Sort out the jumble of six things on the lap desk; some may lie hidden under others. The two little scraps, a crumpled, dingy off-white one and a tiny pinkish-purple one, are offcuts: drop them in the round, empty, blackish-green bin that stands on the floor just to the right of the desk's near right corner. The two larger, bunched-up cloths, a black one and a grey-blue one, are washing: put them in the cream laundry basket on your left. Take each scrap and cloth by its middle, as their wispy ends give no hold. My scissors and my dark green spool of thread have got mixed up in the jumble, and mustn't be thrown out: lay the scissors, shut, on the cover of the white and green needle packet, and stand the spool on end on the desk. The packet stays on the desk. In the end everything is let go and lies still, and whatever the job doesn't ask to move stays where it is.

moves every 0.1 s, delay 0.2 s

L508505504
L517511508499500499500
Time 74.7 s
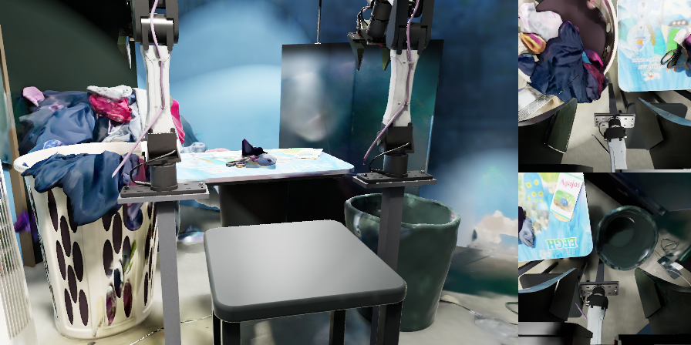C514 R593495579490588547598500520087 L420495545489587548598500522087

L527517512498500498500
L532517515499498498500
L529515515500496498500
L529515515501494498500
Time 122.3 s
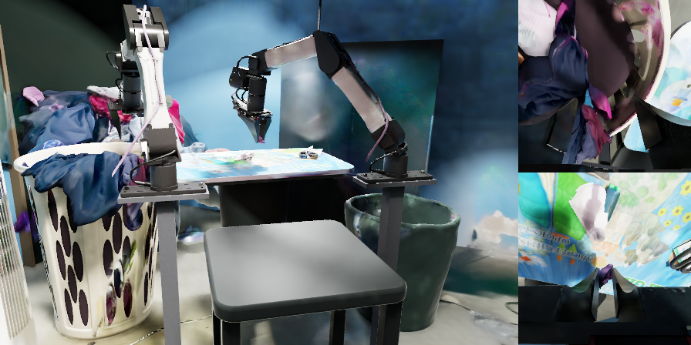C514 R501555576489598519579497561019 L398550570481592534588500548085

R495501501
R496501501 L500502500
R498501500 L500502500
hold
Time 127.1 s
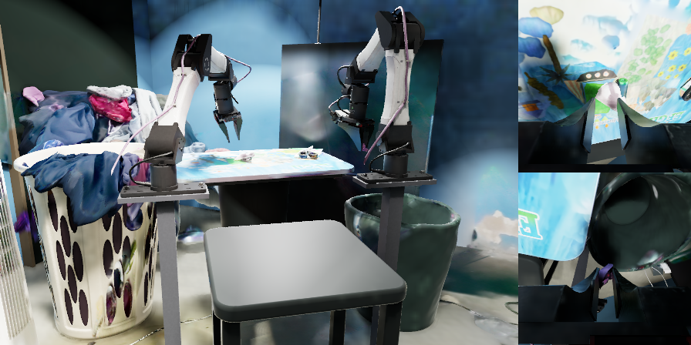C514 R589562572495600507582501557019 L482557598515595526595479524032

R507502499499495501500 L517496492494501497500
R504501499499496501500 L515496492494501497500
R501501499499496501500 L515496492494501497500
R500500499499496501500 L515496491494501497500
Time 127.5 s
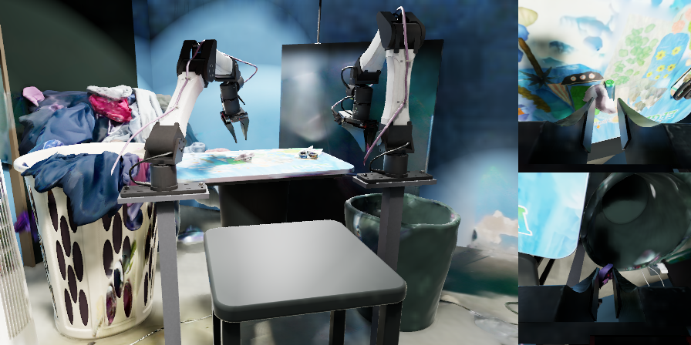C514 R592562573495600507582500558019 L486558600517595525595477523032

R501500498499497501500 L514497491494501497500
R501500498499497501500 L514496490494501497500
L512496491495500497500
L509496490495500498500
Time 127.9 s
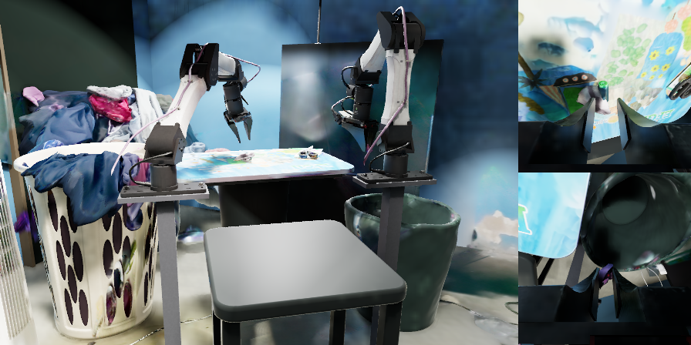C514 R592562573494600507581501559019 L489558600518595524594476523032

L507496489495500498500
L506496490495500498500
L505496491495500498500
L505496491496500498500
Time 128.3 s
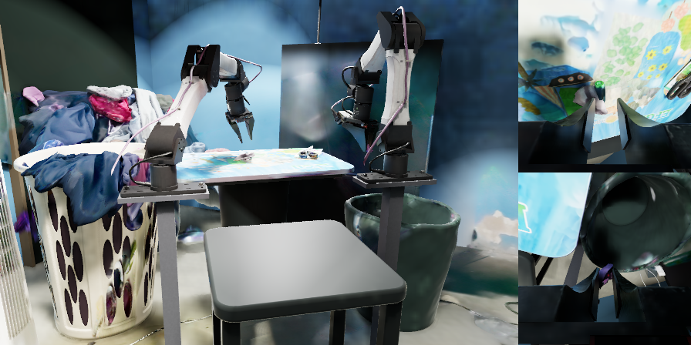C514 R592562573493600507580501561019 L491558600519595523594476523032

L504497491496500499500
L503498492497500499500
L502498495
L500497499
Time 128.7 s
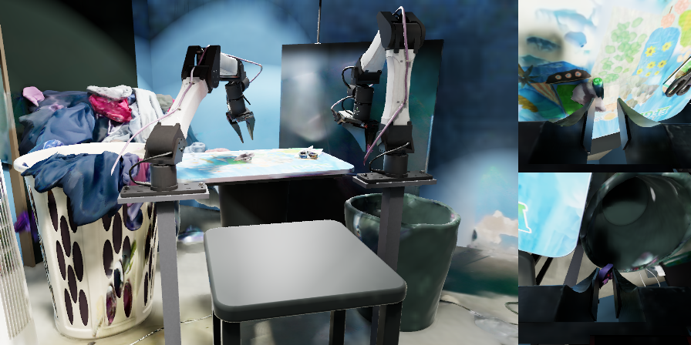C514 R592562573493600507580501561019 L492558599520596520594475524032

L499498500
L499498501
L499498502
L499498502
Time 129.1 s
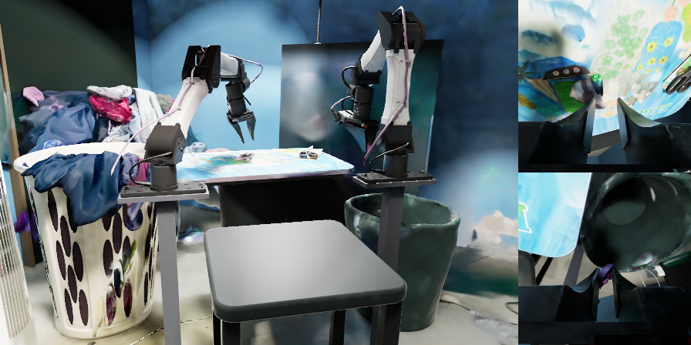C514 R592562573493600507580501561019 L492558598520596518594475524032

L499498502
L499498502
L499498501
L499498501
L499498501
L499498501
L500498500
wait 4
L500498500
L500497500
L500497501
R505508500500500499490 L499507501499500501500
R510515500 L500517502497500501500
R517526501 L500524502496500501500
R522534507 L500532503495500502500
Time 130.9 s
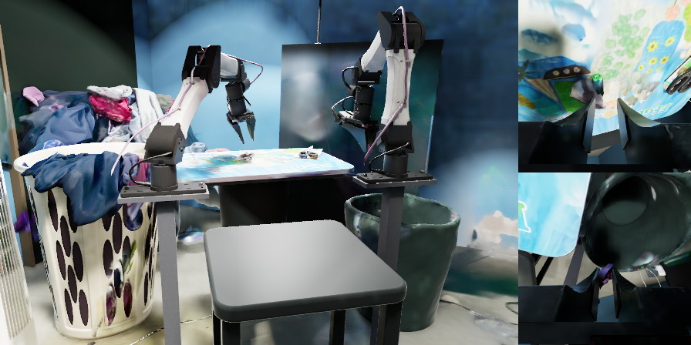C514 R593563572494600505580502560018 L492558597520596518594476524032

R520533510502497500490 L500535503494500502500
R520536513502496500490 L500535502494500502500
R520538514503496500490 L500530501495500502500
R518535513504496500490 L501524501496501501500
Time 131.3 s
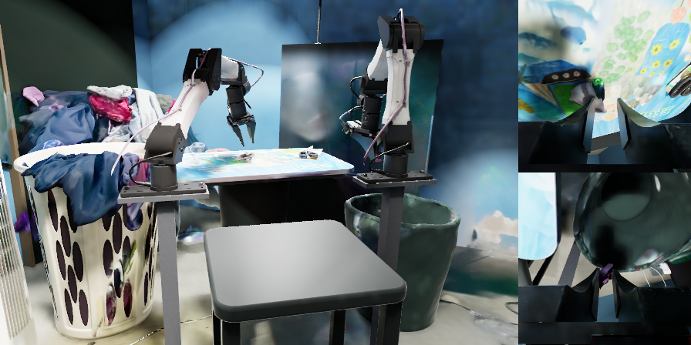C514 R600572570494600503582503558018 L492562598520597516594477525032

R516532511503496500490 L500524502497500501500
R514529513504496500490 L500527502496500502500
R509522513504496501531 L500530501495500502500
R504515510503496501531 L500532501495500502500
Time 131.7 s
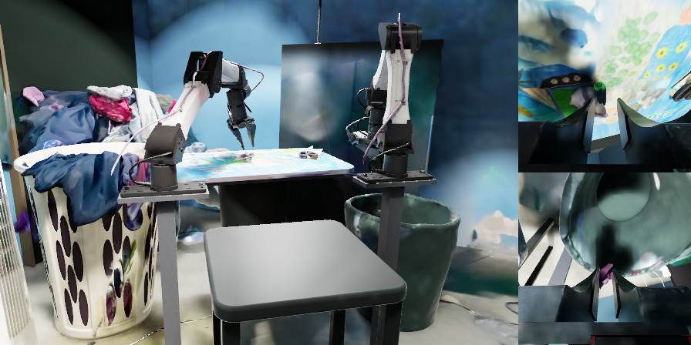C514 R605580570494600504582502558018 L492564598519597515594477525032

R500509509502496501523 L499528500495500502500
R499508507502497501500 L500522500496500501500
R494499506503497502500 L500519500497500501500
R488490506505498504500 L500518500497500501500
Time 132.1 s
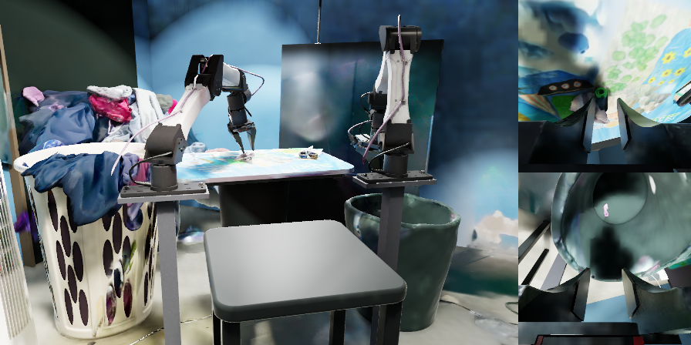C514 R607583571494600506581501559048 L492567598519597513594478525032

R481478504508498506500 L500518500497500501468
R476465504510499507500 L499518500497500501468
R474464502509499507500 L499517499497500501485
R472465497507500508500 L497519496496501502500
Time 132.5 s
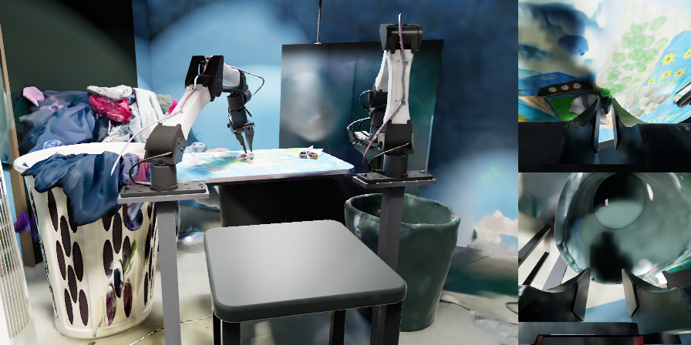C514 R605579573491599512580500560048 L493567599520597514594478525008

R472466493505501509500 L498517496497501502500
R474468493505501509500 L498517496497501502500
R476470494504502509500 L497517496497501502500
R477472496504502508500 L497517496497500502500
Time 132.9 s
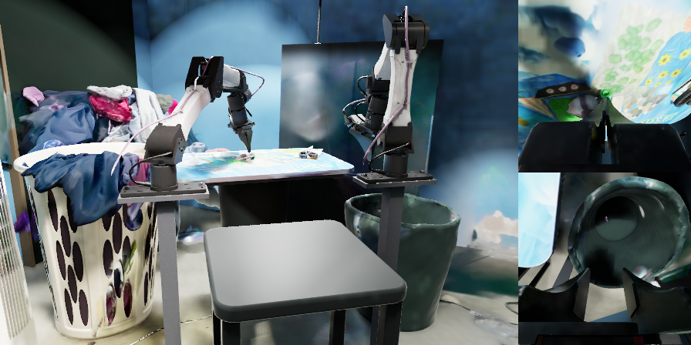C514 R597567574484596525579497562048 L493567599520597513594477525000

R482481497502502506500 L497509496498500502500
R488486500501501504500 L497501495499501502500
R493491502500502503500 L496490495501500501500
R494492503 L497481496503500500500
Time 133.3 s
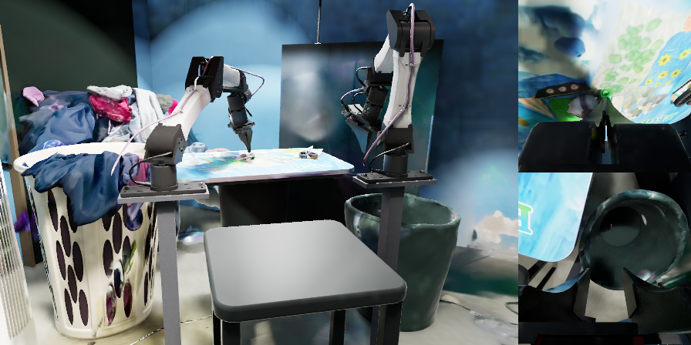C514 R593562573480594527579499561048 L493567599520597513594477525000

R494492505 L497475497504500500500
R495492505 L497469498505500500500
R496492506 L498467500506500499500
R497494505 L498463500507500499500
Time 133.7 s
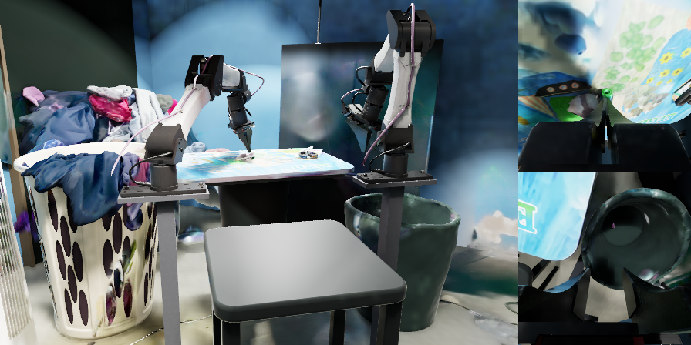C514 R593561572479594526580501561048 L493567598520597513594477525000

R498497503 L498460501508500499500
L499458502508501499500
L499458503508500499500
L499459503508500499500
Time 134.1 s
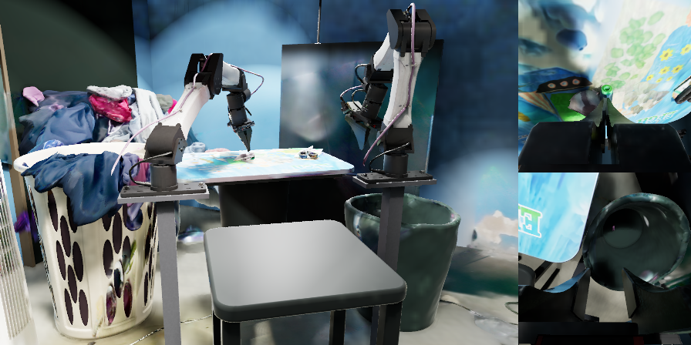C514 R592560573478594528580501560048 L493565598520597514594477525000

L499458503509500499500
L499457503509500498500
L498458502508500498500
L498463501507500499500
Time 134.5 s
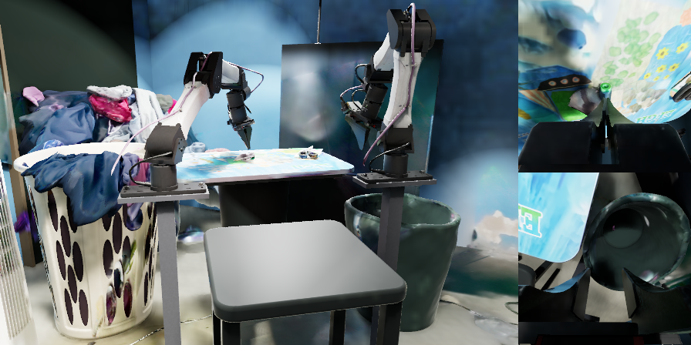C514 R592560573478594528580501560048 L493563598521597515594476525000

L499469500506501499500
L499471500506501499500
L499471500506500499500
L499471500506500499500
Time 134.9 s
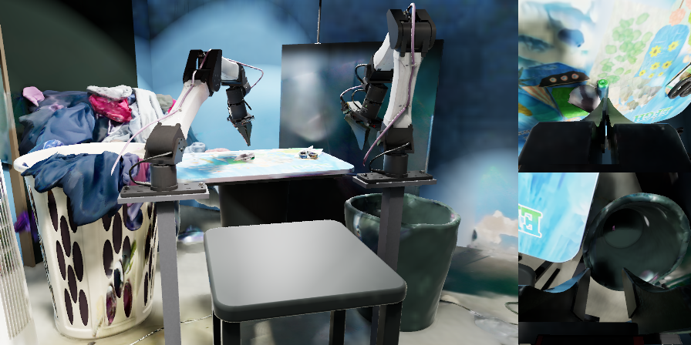C514 R592560573478594528580501560048 L493561598521596517594475524000

L499472501506501499500
L499478503505500499500
L499488502
L500499500
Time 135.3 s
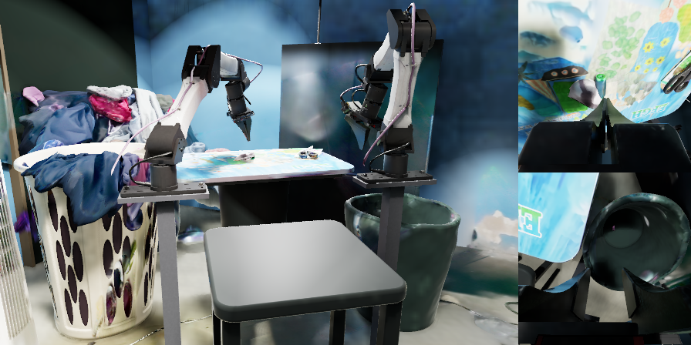C514 R592560573478594528580501560048 L493556598522595520593473524000

L500503500
L500503500
L500503500
L500503500
L500503500
L500503500
L500503500
L500503500
L500503500
L500502500
L500502500
L500502500
L500502500
L500502500
L500502500
L503513500497500501531
L505525500495499501531
L504535500493499502528
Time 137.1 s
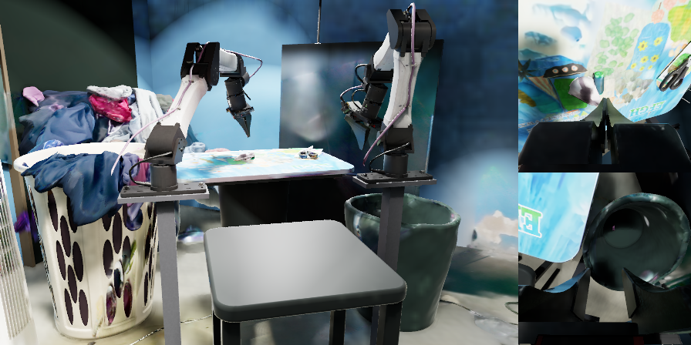C514 R592560573478594528580501560048 L493553598522595522593473523004

L502538497492499502506
L503532497494499502500
L503520497496499501500
L503514499
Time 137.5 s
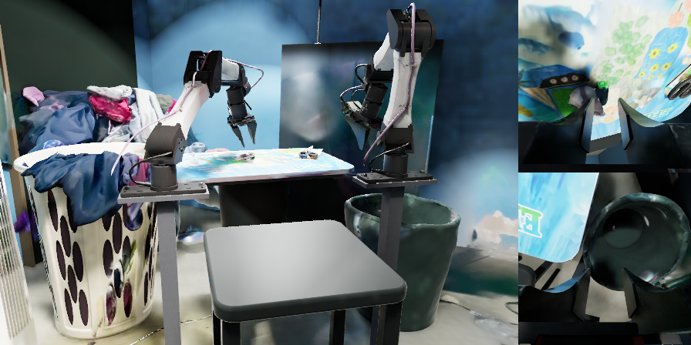C514 R592560573478594528580501560048 L493563599520597516594476525035

L503514499498498500500
L504514499
L504517499497499500500
L503518499497499501500
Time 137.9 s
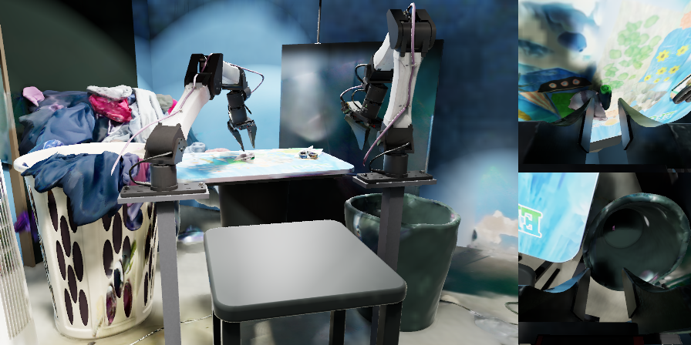C514 R592560573478594528580501560048 L493566598520597514594477525035

L504517500
L504514500498499500500
L504512500
L504511501
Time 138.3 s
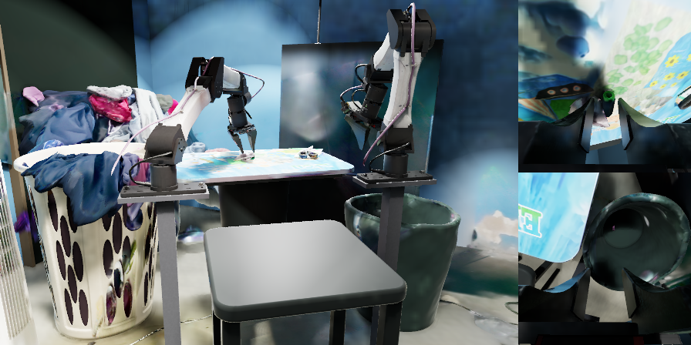C514 R592560573478594528580501560048 L493569598519598512594479526035

L504510500
L504510500
L504510500
L503509499
L503510499
L503509499
L503509499
L503508499
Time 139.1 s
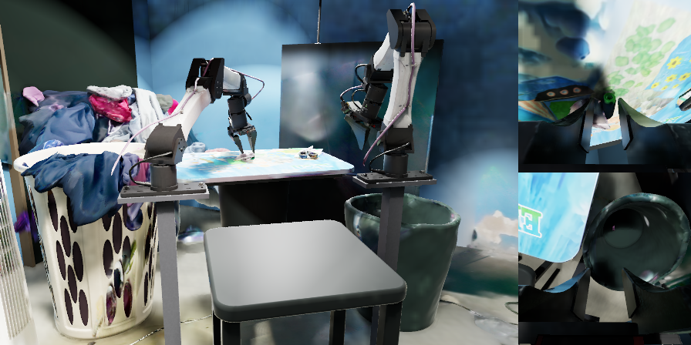C514 R592560573478594528580501560048 L493571598519598511594479526035

L502506499
L501504500
L501504500
L501504500499500500465
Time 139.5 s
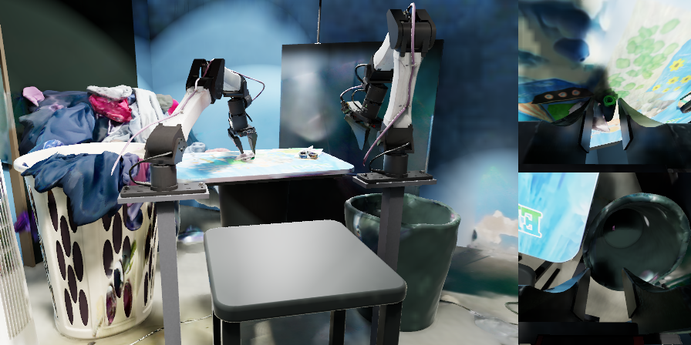C514 R592560573478594528580501560048 L493572598519598511594479527035

L501504500499500501465
L501502499499500501481
L501502499499500501481
L501502499499500500481
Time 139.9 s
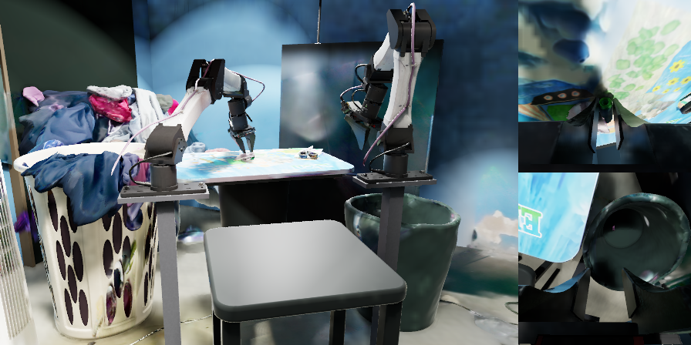C514 R592560573478594528580501560048 L493572598519598511594479527020

L501494499500500500490
L501486499502500499490
L501468500505500498490
L501450500509500497490
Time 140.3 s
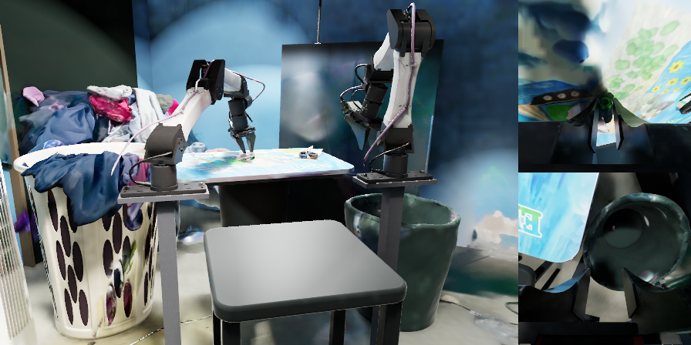C514 R592560573478594528580501560048 L493572598519598511594479528020

L500441500510500497490
L500432503512500496490
L500437506512500496490
L499448505510500497490
L498459504508500498490
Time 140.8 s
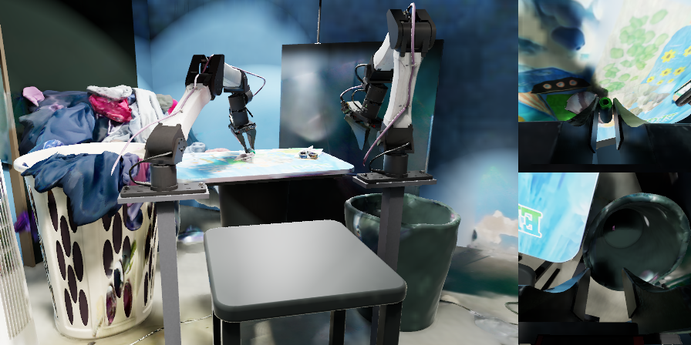C514 R592560573478594528580501560048 L494565598520597514594477526020

L498463503507500498490
L498463503507500498490
L498463503507500498490
L498465503507500498490
L498469502506500498490
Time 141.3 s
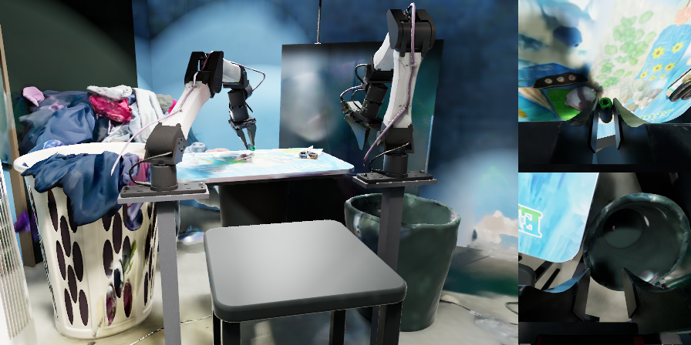C514 R592560573478594528580501560048 L494563598520597516594476526020

L498480501504500499490
L497494499
L498505498
L498509497
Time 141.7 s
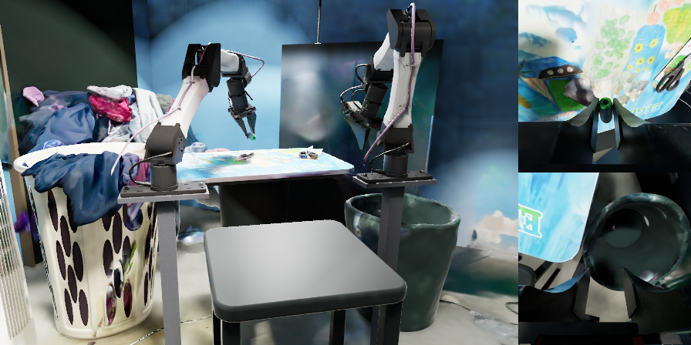C514 R592560573478594528580501560048 L495553599522595523593472524020

L498508497
L499508498
L500505500
L500504500
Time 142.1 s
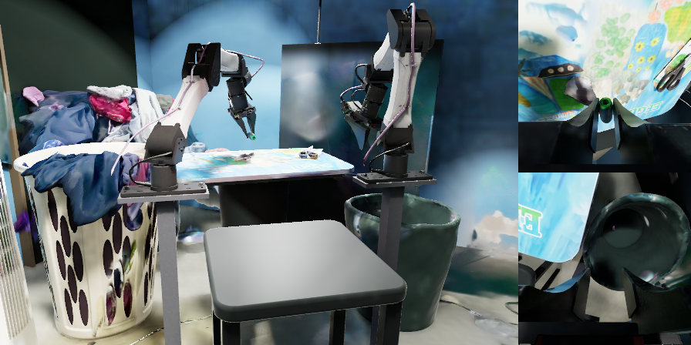C514 R592560573478594528580501560048 L494553599522595522593473524020

L500504500
L500504500
L500504500
L500504500
L500504500
L499504500
L499504500
L500504500
L500504500
R490499501 L494503502504500501490
R480498502 L489502503508500503490
R467497504500501500507 L483496507515500504490
R462495507500504500507 L482473521526500503490
R466495509501506500500 L484457531532500501490
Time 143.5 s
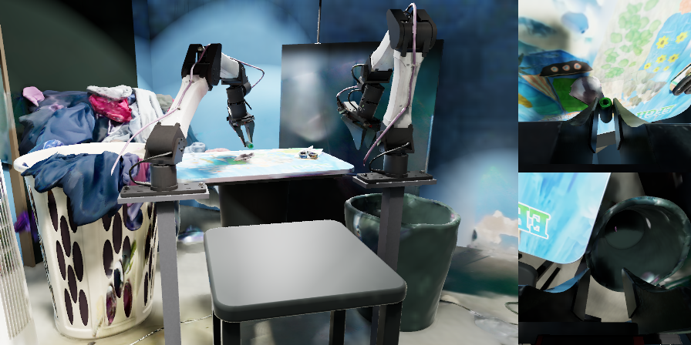C514 R585560573476594526577502563051 L491565592516598514595480526020

R466494511502508501500 L483454537535500500490
R465494512503509501500 L481461537535500501490
R465494514503508501500 L482469532531500502490
R463494516504508501508 L481469533531500503490
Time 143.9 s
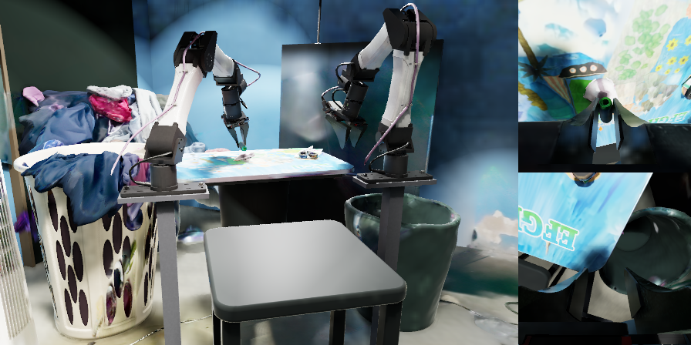C514 R574559573476594523577504564055 L486561593514594531595479522020

R462494516504508501508 L481466534533501503490
R463494516504508501505 L482463533533501503490
R462494516504508501500 L481460534534500503490
R461495516504508501500 L481458537535500503490
